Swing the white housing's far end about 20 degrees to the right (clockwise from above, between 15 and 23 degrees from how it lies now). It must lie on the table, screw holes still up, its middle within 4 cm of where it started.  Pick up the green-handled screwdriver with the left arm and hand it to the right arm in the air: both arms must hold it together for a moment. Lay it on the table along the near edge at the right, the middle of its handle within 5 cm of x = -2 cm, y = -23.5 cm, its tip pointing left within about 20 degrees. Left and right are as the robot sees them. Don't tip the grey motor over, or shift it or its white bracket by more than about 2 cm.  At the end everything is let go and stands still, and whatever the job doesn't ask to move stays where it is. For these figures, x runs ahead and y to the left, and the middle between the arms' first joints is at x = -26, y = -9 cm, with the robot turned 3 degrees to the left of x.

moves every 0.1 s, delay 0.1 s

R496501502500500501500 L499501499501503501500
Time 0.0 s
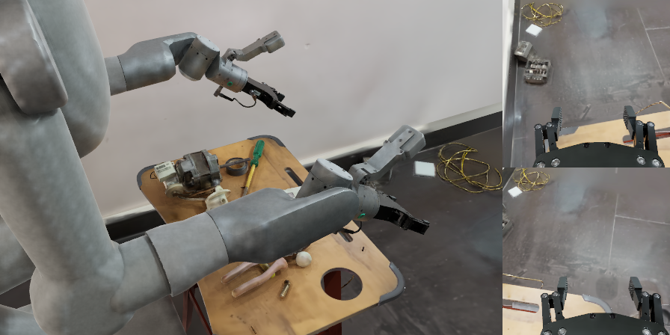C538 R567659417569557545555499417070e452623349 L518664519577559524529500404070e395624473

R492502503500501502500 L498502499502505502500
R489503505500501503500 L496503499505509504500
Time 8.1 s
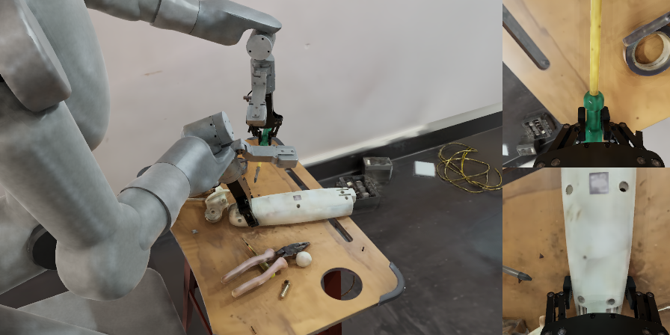C538 R498694456532593519512516402059e451622369 L505687514504599490401505514016e433588503

R503499503500507500490e507497506 L506481500493491500490
R503499502500509500490e508497506 L502485497490487502490
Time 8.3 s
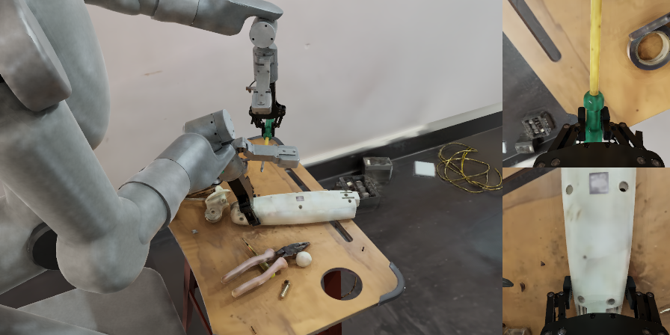C538 R498694457533593517506516401059e451621371 L507682515505599486401506509016e433586505

R503500501500508500490 L504484496489484501490
R501499502500507500490 L503484494488484501490
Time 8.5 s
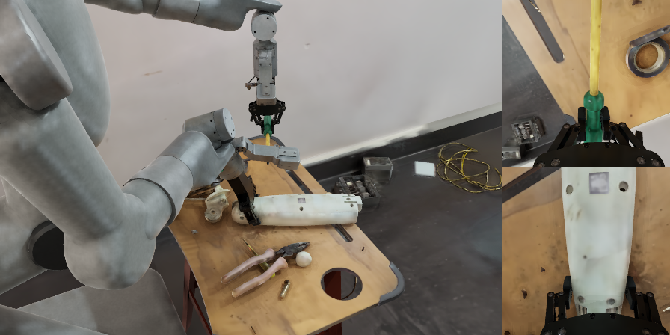C538 R499694457534593515500516401059e452621372 L507679513505598479400505498016e433586504

R500499502500503500514 L501484494488485502490
R500500502500501500511e510498499 L500484493488484502490
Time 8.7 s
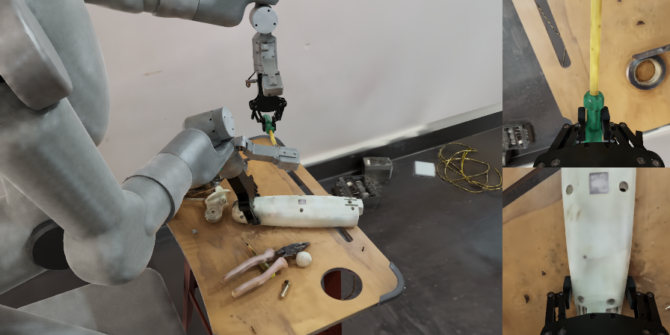C538 R499694457535593513496516401059e452621373 L507676512506596471401503487016e433586505

R500500501500500500509e513497497 L501484492488484502490
R503499499 L500485492488485502490e492495511
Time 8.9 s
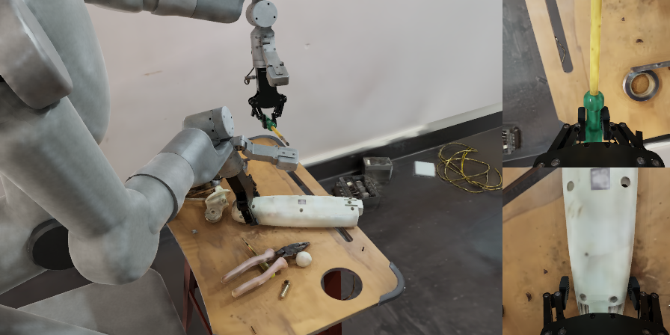C538 R499694458534593513495516401067e454620373 L507673510509593464403499475016e432585506

R498491499 L501485490488485502490e490495512
R492485499 L498486495490486503490
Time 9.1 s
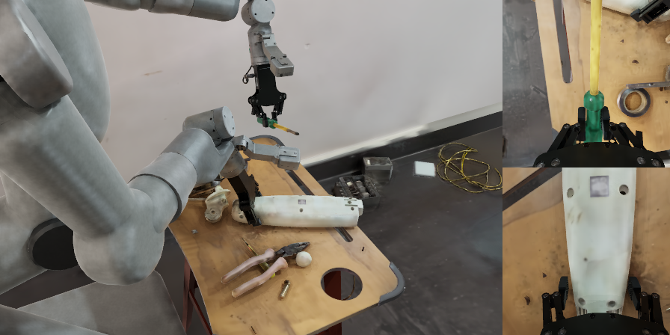C538 R499694457535593513495515401068e455620373 L507670507512589456407495464016e430585508

R490476497e508500489 L499487492489486502490
R489470495e510500487 L500490491490487502490
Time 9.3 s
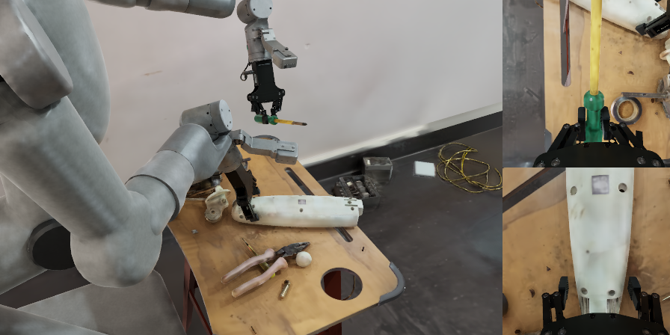C538 R498690457535593513495515401068e455620372 L507667506515586451411490455016e428585510

R493472498 L500492492492491501490
R495479501506495497500 L501491490491489501490
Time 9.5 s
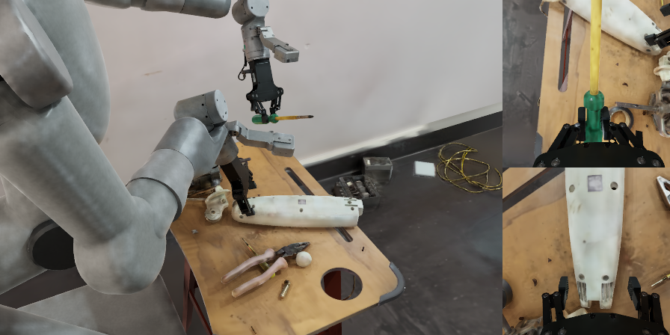C538 R498683456537592512496515401068e454621370 L507665504518583447415486449016e425586511

R485489501511492498500 L501490487489486502490e483500511
R496487497511489493500 L500490485488485502490e481501511
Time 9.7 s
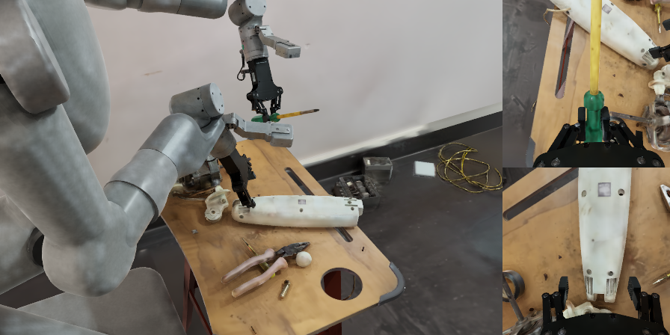C538 R496679456538590520500521402068e446623368 L508663501523578442420481443016e422587513

R497485498510487493500 L498492486489486503490
R498485499510487493495 L500491482488486503490
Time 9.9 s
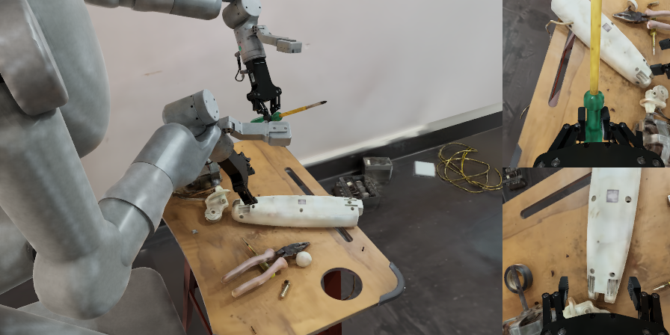C538 R497675456541586530510529405068e446624360 L508661498528574439428474436016e418587515

R498486499511488492495 L501492479488485502490
R497486498511488492494 L502492477488485502490
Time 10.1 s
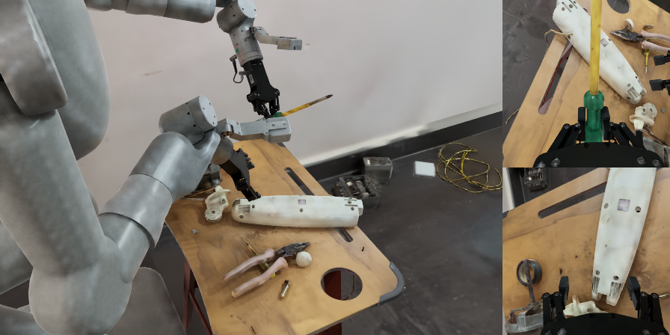C538 R498672456543581541520535409066e448624353 L509660494534569436435467431016e414589516

R497486498510488493500 L501494476488486503490
R498486498510488493500 L502495474487486502490
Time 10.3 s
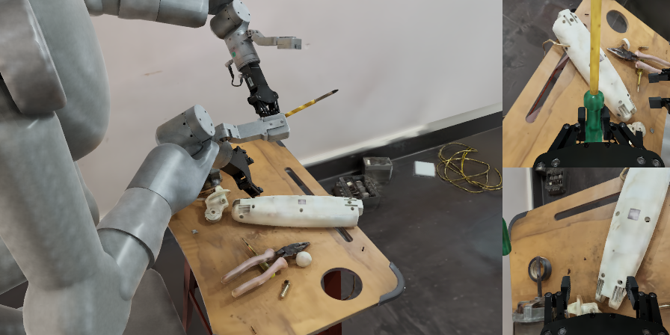C538 R498668456544574551530541414063e449623346 L510658489540564434444460427016e410592516

R498486499511488493500 L502496473487485502490
R497487498510489493495 L501497473488486503490
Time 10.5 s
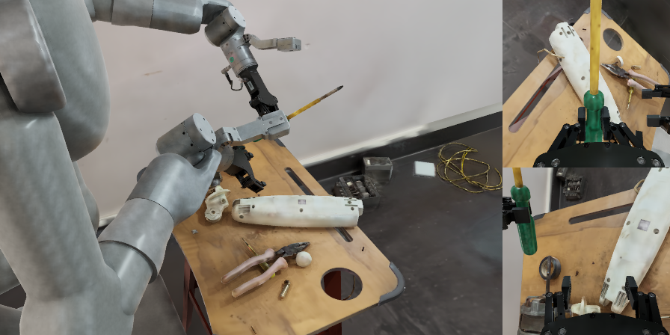C538 R498664456544567560540546420062e451622339 L511657484547558434453453425016e406595515

R497489497508490494495 L501497475489488502490
R496493499506492497500 L501498482492491501490
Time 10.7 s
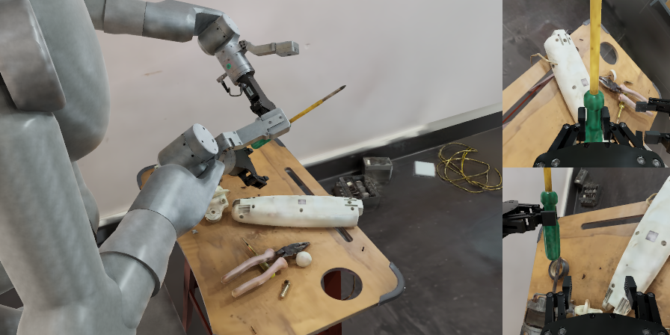C538 R499661456542560568548549427059e453620333 L512657479552554434462446425017e402599513

R497495499505494498500 L500498484494493501490
R497494500505495497500 L501496486494494501490
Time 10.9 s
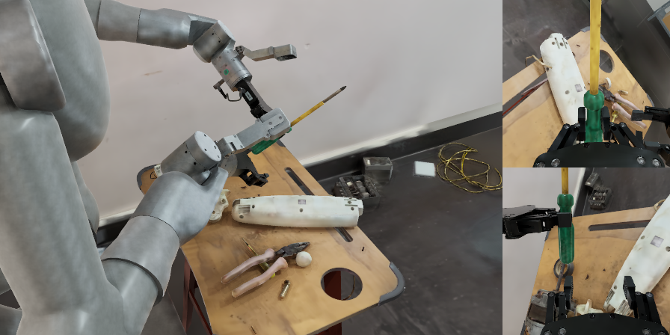C538 R499660456540556572553550432058e455618330 L512657476556551435467442426017e399602511

R498495500504496498500 L501497486494495501490
R496497500504496499500 L501498489496496500490
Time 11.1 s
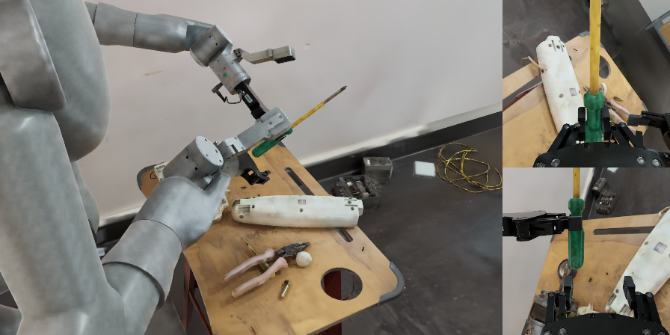C538 R499658456539552575557551435057e455617328 L512656473559549436471439427017e397603510

R497497500504496499500 L501497491496496500490
R497499500 L501497495497497500490
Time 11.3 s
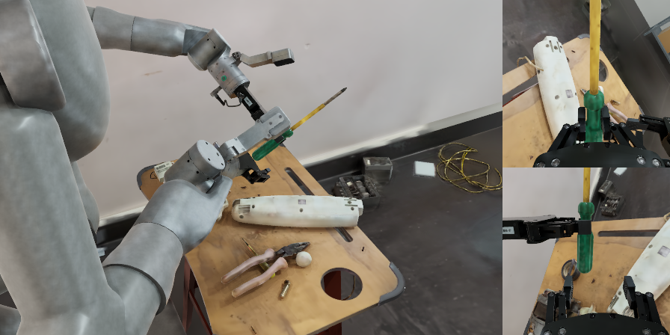C538 R499657456538549578559552438057e456616327 L512657471560548436473437427017e396605509

R498500500501498500500 L501497494497498500490
R498498501502498499500 L502496493497497500490
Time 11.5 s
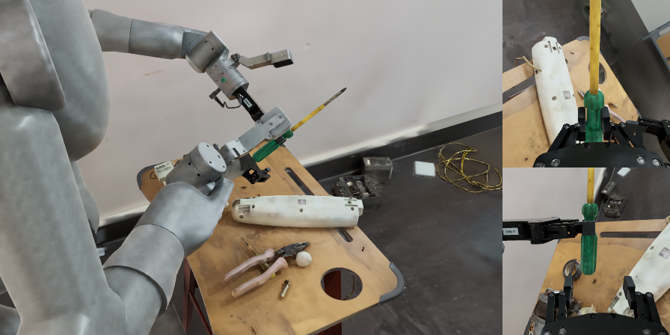C538 R499657456537548579561552440057e456616326 L512657470562547437475435428017e395606508

R498498500503497499500 L502496492497496500490
R497499500502498500500 L501497494498498500490
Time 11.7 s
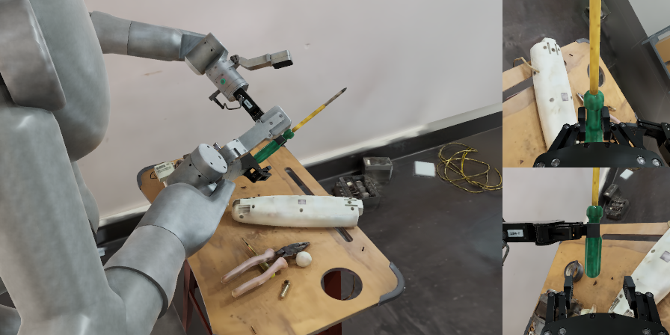C538 R499656456537546581562552442057e457616325 L513656469563546438477434428017e394607507

R498501499 L500497497
R497501500 L501496499
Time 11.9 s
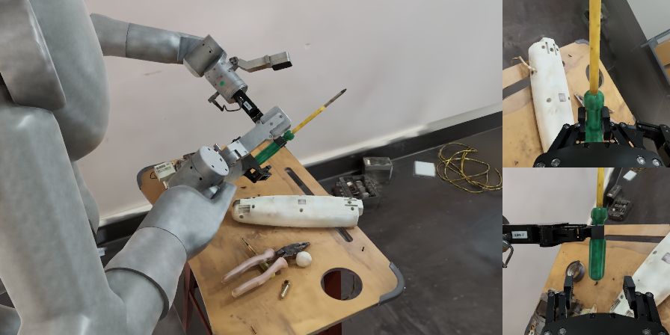C538 R499656456536546581563552443057e457615325 L513656468564546438478433429017e394607507

R497501501 L501496500
R496501501 L501497500
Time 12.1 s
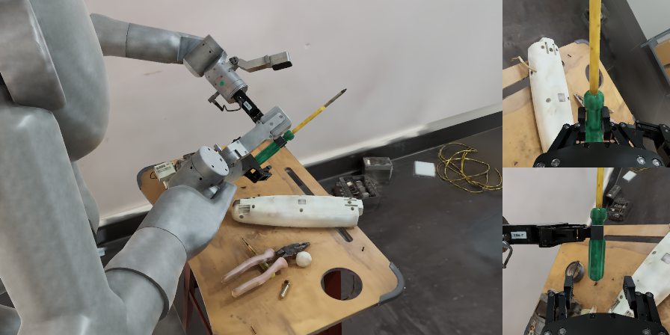C538 R499656456536546581563552443057e457615325 L513656468564546438478433429017e394607507

L501497500
L501497500
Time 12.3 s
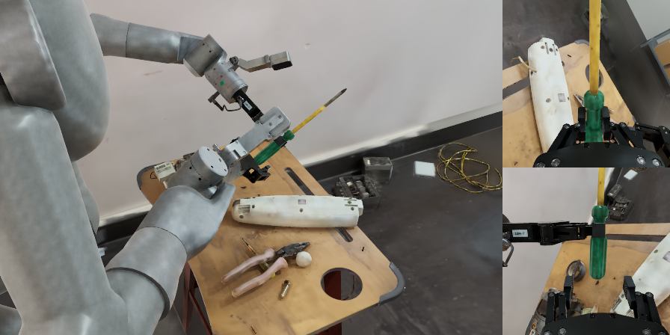C538 R499656456536546581563552443057e457615325 L513656468564546438478433429017e394607507

hold
hold
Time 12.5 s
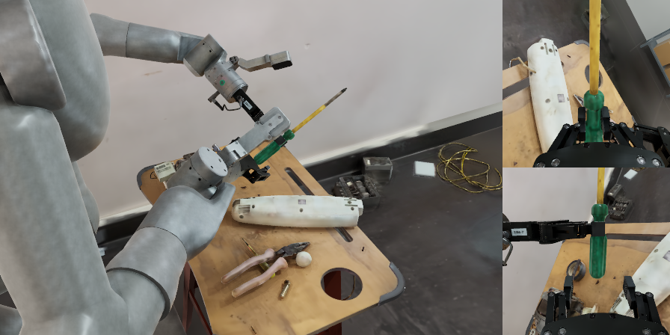C538 R498656456536546581563553443057e457615325 L513656468564545438478433429017e394607507

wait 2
R504503506500500501493
R507506512500500502493
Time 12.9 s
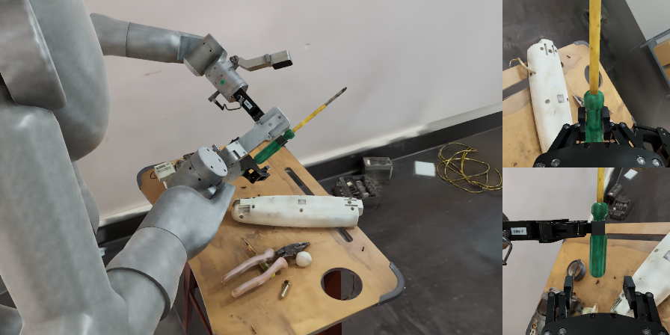C538 R499656456536546581563553443056e458615325 L513656468564545438478433429017e394607507

R508508516499500502489
R508508515499500501492
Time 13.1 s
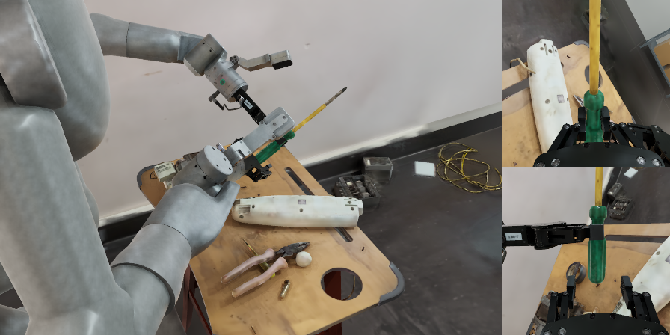C538 R500657459535547581562554442050e459616328 L513656468564545438478433429017e394607507

R507506513500500501495
R505506510
